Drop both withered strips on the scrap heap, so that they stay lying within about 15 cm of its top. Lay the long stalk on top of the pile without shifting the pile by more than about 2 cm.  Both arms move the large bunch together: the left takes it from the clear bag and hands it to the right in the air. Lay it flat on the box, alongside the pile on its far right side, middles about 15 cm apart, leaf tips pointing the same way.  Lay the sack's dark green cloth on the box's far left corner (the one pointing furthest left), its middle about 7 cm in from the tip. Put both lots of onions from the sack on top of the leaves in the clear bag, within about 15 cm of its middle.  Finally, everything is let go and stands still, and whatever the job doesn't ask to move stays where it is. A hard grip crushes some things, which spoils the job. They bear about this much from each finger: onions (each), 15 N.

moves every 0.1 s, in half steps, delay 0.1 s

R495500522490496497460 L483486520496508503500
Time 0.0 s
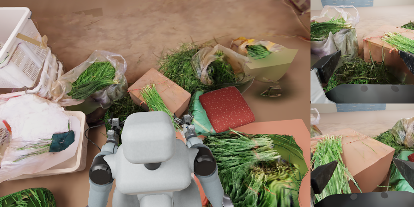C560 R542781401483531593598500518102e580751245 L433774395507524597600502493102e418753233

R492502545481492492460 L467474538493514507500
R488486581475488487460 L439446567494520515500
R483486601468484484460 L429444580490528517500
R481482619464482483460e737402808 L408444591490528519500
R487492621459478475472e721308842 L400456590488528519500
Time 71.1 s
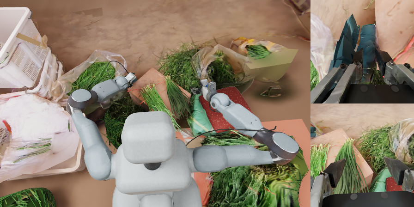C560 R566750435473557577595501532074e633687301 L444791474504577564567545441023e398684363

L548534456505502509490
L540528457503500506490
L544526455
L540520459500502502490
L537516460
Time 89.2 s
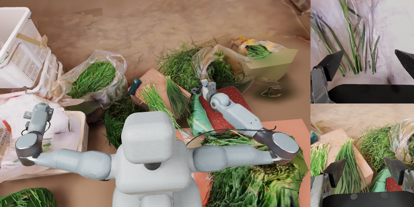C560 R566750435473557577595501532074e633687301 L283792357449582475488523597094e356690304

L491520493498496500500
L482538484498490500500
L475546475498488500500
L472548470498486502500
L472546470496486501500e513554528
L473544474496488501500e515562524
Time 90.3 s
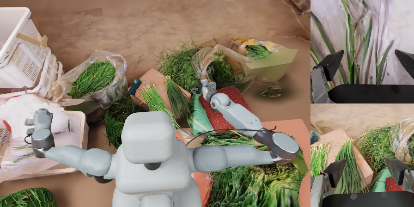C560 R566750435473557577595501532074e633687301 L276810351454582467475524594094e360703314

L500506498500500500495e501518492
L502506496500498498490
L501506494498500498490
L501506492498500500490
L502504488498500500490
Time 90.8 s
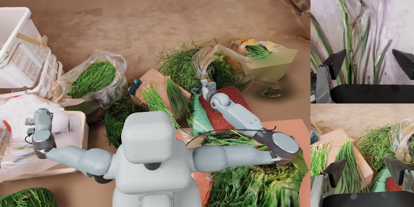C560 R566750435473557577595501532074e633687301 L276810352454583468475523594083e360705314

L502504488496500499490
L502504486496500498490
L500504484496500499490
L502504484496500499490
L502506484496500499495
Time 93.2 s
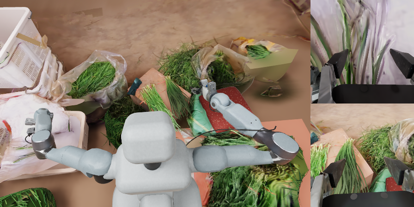C560 R566750435473557577595501532074e633687301 L276810352453582468475523594078e360705313

L502500488e500520486
L502502496
L501498496
hold
L500496498
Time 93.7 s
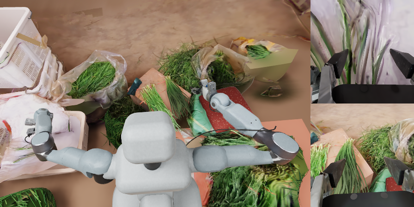C560 R566750435473557577595501532074e633687301 L276810351454582467475524594078e360707312

hold
Le501508494
Le501508494
hold
hold
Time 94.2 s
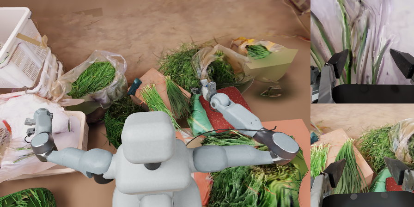C560 R566750435473557577595501532074e633687301 L276810351454582466475524594078e360708311

hold
hold
hold
hold
hold
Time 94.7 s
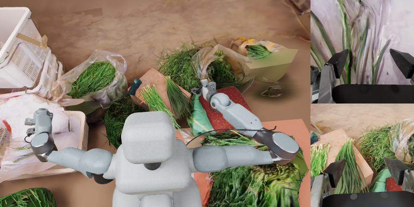C560 R566750435473557577595501532074e633687301 L276810351454582466475524594078e359707310

L507474505
L515448510
L521430523
L529426528
L548428532504508501500
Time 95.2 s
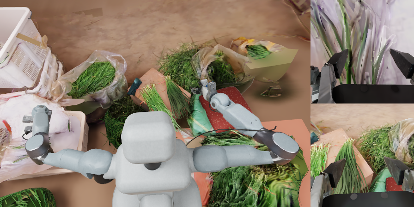C560 R566750435473557577595501532074e633687301 L279799351454582465475526593078e357703306

L564430532504512501500
L592438534504518502500
L612442538505522505500
L601458533504522502500
L579470530504518501500
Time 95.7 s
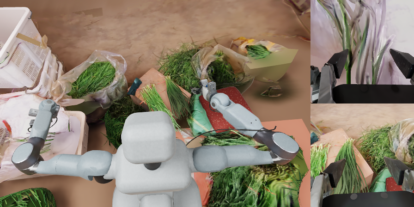C560 R566750435473557577595501532074e633687301 L298782357448581472484523596078e355694294

L562472520502514500500
L560470518502512502500
L560474520504514502500
L564476522504516502500
L566478522504518501500
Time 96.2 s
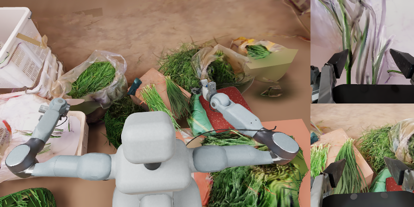C560 R566750435473557577595501532074e633687301 L314776361444580481496521598078e354688290

L563478524502518502500
L586476537504528502500
L608474552506538503500
L621478560508542503500
L623480560508544503500
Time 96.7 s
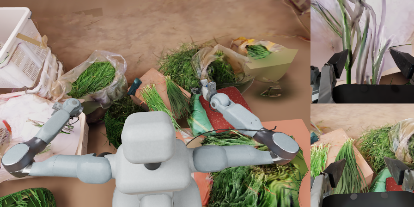C560 R566750435473557577595501532074e633687301 L335770370439579498519517597078e354682291

L614484571508548501500
L605486582506552499500
L581488595504552499500
L561492605504552499500
L545494608504550499500
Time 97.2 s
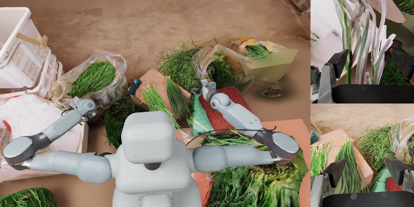C560 R566750435473557577595501532074e633687301 L360766392446579529560512579078e355678297

L537494609504548497500
L518496609500548498500
L503498607498548500500
L483500585498536500500
L472502561496526499500
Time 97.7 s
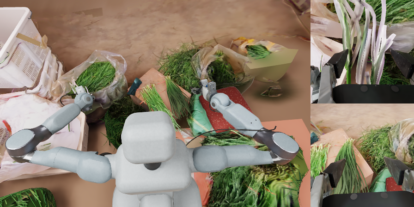C560 R566750435473557577595501532074e633687301 L368766419467580551589509544078e357675304

L471504553496522499500
L473502553496522499500
L471504553496522501500
L467502552496522501500
L469504553496522501500
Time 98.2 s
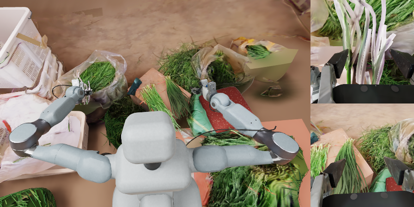C560 R566750435473557577595501532074e633687301 L363768433480582554597510521078e359673310

L467502552496522501500
L469504551494522499500
L466504548496520501500
L464506548496518501500e532476563
L468508546496518501500e540476570
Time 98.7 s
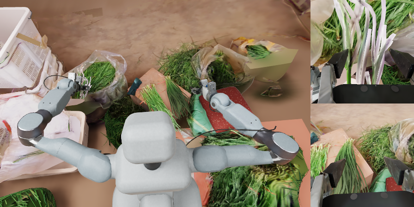C560 R566750435473557577595501532074e633687301 L359769446493585553600509498078e364672322

L463518556496518503500
L464534562496516501500
L469550557498508504500
L474554549
L487556543
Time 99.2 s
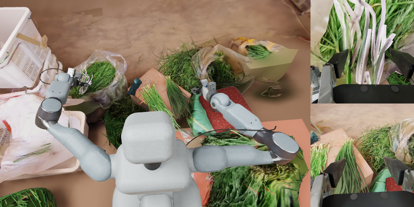C560 R566750435473557577595501532074e633687301 L354778459500586551598510484078e374674341

L491552539
L491538523
L493528511
L497512506
L503502504
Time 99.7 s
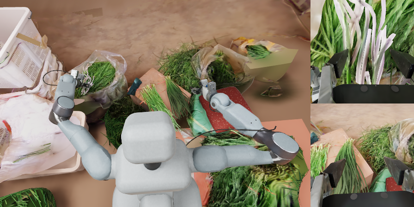C560 R566750435473557577595501532074e633687301 L352789465499587550598510484078e381685350

L503496506
L503496506
L503496504
L505498505
L504498502
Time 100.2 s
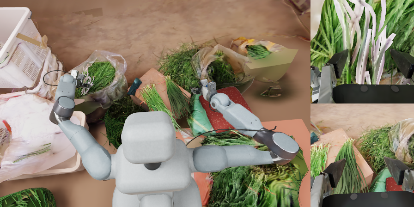C560 R566750435473557577595501532074e633687301 L352789465499586550598510484078e381685350

L502498502
hold
hold
L500500500500500500514
L500500500500500500511
L500500500500500500507
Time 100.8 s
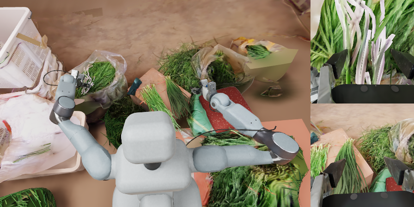C560 R566750435473557577595501532074e633687301 L352789465499586551598510484084e381685350

hold
hold
hold
L502472488
L503446476
L499424464
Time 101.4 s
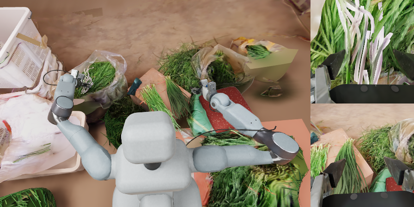C560 R566750435473557577595501532074e633687301 L352785464499586551598510485088e379682347

L504422454500498500500
L502442456502490500495
L503466460502486500495
L503480458500486500490
L501476460502486500490
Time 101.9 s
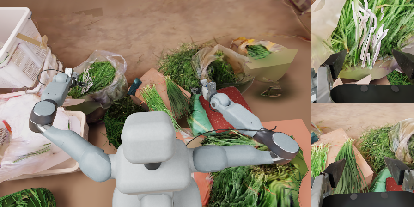C560 R566750435473557577595501532074e633687301 L350770453492585552599512495082e369669332

L497480457502480502491e483470458
L496486455502476502495e487472462
L494490453501478504500
L490492452504476502500
L494492453504476502500
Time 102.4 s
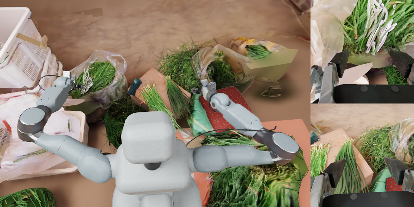C560 R566750435473557577595501532074e633687301 L347765443480583551598515515073e365665322

L496490455502478502500e492486469
L495488457504478502500e495484473
L487486456503476504500
L484486433504464502500
L478480419505454505500
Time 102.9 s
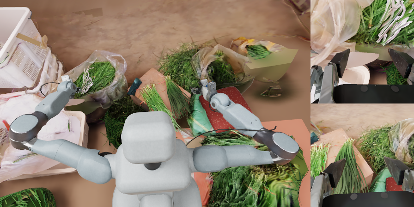C560 R566750435473557577595501532074e633687301 L343762431464581547590517540073e362663314

L481480413505452507500
L481478413505452507500
L481478413505452505500e484526464
L479480413507452505500e486526468
L471492412506452503500
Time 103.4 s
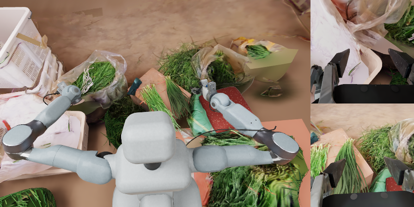C560 R566750435473557577595501532074e633687301 L335755408441575529561518577073e358667304

L459502406500452502500
L440518402494450499500
L428532400492450497500
L418540397490450497500
L416546397491450495500
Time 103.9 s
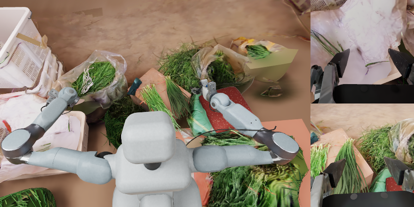C560 R566750435473557577595501532074e633687301 L320760381435576495517521596073e357671302

L414544396491450495500
L415542394488450497500
L414548396488450497500
L416552401488450497500e502532531
L432546429492460499500e502540533
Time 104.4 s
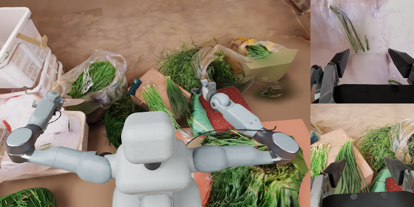C560 R566750435473557577595501532074e633687301 L303771358448577465480529594073e357674304

L453544454494470499500
L464540467494476499500
L466542465494476497500
L466546465494476497500
L468550468494474499500
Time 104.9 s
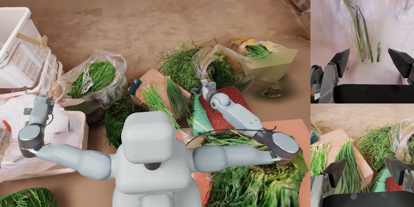C560 R566750435473557577595501532074e633687301 L292782347460576449458535584073e358686312

L480532479496484499500
L492510487498494500500
L497500496
hold
hold
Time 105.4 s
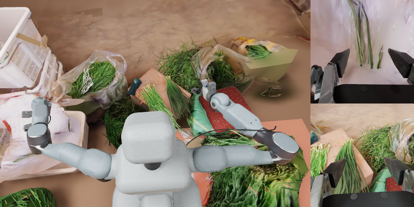C560 R566750435473557577595501532074e633687301 L289787344465575444451536579073e360694317

hold
hold
L495514479502492500500
L487528460504486502500
L481538445502484502500
L481542445502484502500
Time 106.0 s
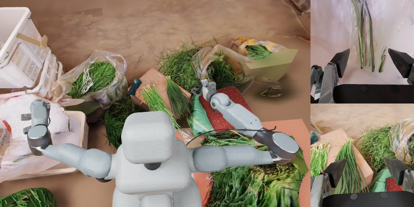C560 R566750435473557577595501532074e633687301 L287791340468576443446535577073e359697316

L485544458502490500500
L490544468
L495534479
L496522485
L495516489
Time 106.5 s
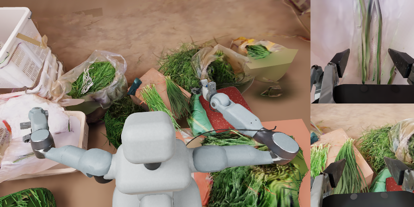C560 R566750435473557577595501532074e633687301 L285801331471576442442534574073e360703314

L495516491e502526488
L499510496500500502495e502522488
L506510499502498498495
L504504501500500498490
L502504500500500500490
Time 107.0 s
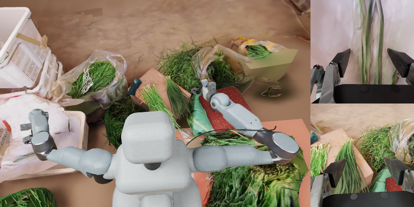C560 R566750435473557577595501532074e633687301 L284802330471576442442534574069e360706312

L502506502502502500490
L499506504502502500490
L499508504502502500490
L497508506502502500490
L497508506502502500490
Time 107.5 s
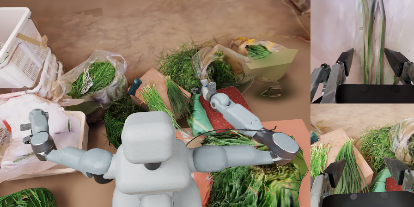C560 R566750435473557577595501532074e633687301 L284802329471576441441535573057e360706312

L498504502502502500490
L500504502500502500490
L500504500500500500490
L500502500500500500490
L498502498500500500490
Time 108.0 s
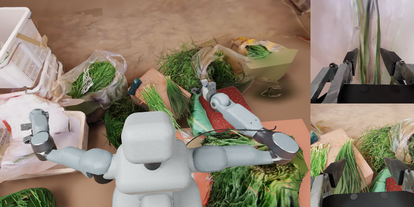C560 R566750435473557577595501532074e633687301 L284803330471576442442534574042e360706312

L498502498500500500490
L498500498500500500490
L498500498500500500490
L498502498500500500505
L498502498
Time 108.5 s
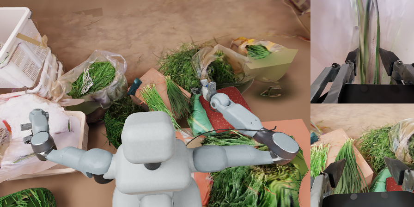C560 R566750435473557577595501532074e633687301 L284803330471576442442534574039e360706312

L498500498
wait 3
L509476509
L520452521
L528436536
L531430540502504500500
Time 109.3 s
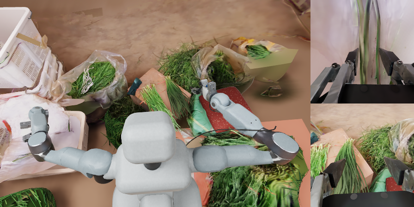C560 R566750435473557577595501532074e633687301 L287797332472576442442534574039e359702310

L537428543502516502500
L552436549502524500500
L572450568506538499500
L579456575508548499500
L583462573510552501500
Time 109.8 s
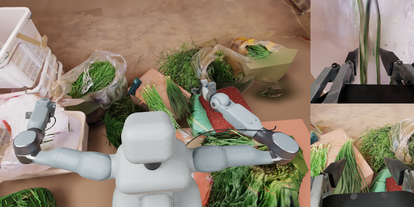C560 R566750435473557577595501532074e633687301 L299781345458578453458530586039e356685303

L589462576512554502500
L601464575512554500500
L610466574512554500500
L616472569510550501500
L623476562508548501500
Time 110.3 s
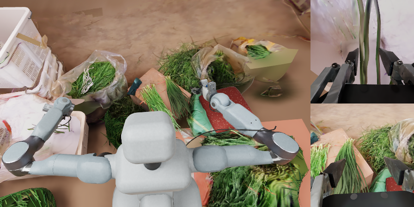C560 R566750435473557577595501532074e633687301 L322772363442580484501520598039e354682292

L623478560508546503500
L625480560508544503500
L616480573508548501500
L607482582506552501500
L583486593506552501500
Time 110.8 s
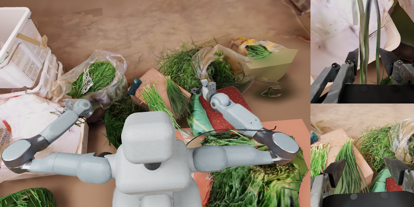C560 R566750435473557577595501532074e633687301 L354767383441579518545514588039e355678295

L563490605504554499500
L545492608504552497500
L536490613504550499500
L529494619502548498500
L524498626502548496500
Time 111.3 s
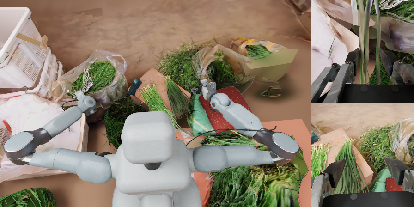C560 R566750435473557577595501532074e633687301 L368766408458579544580510559039e357675303

L512502629501544494500
L504506628499540494500
L493502604500530498500
L488500577500520500500e516502546
L493502568498518498500e517504544
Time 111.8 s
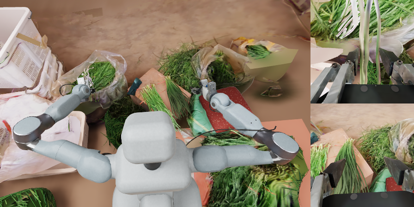C560 R566750435473557577595501532074e633687301 L373768438482581555597505525039e361671317

L497502570498520498500
L493502568500518498500
L492502565500518498500
L494504566500518500500
L493504568500518500500
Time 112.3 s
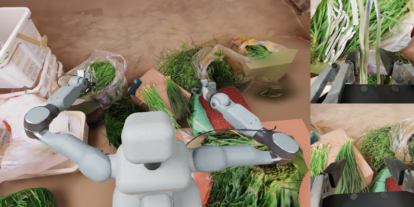C560 R566750435473557577595501532074e633687301 L376770456497583556600501503040e369672332

L493518570498516498500
L485530573500512500500e555520577
L482546562e555530572
L477554552499500504500
L483556542
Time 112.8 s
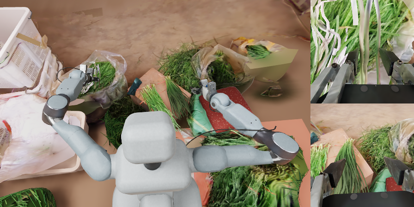C560 R566750435473557577595501532074e633687301 L377778471505583556600499493040e379676347

L483552540
L487538525
L489528511
L493510505
L498502504
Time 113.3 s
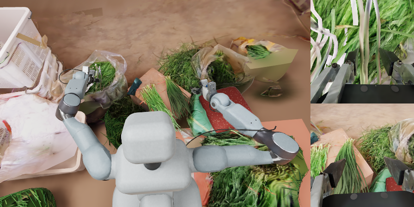C560 R566750435473557577595501532074e633687301 L375789477504583555600500493040e386686355

L499498504
L499498504
L499496504
L500496502
hold
L500498502500500500521
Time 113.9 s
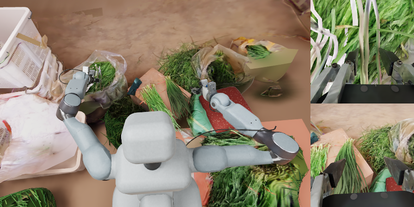C560 R566750435473557577595501532074e633687301 L374789477503583555600500493039e387687355

L500498502500500500521
L500498502500500500515
hold
hold
hold
